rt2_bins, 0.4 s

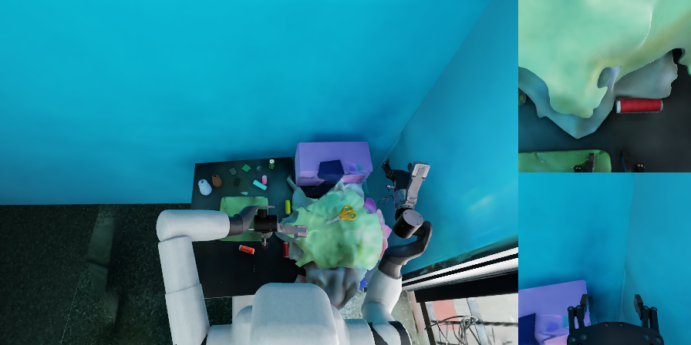R 531 -454 292, 93 -25 -26, -26 -96 0, 71. L 347 40 15, 0 0 -100, -100 5 0, 43. Camera 75 50 1198, 45 0 -90, -4 -100 -2

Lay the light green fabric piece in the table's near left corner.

0 128 128 128 128 128 128 0 128 128 129 128 128 129 255
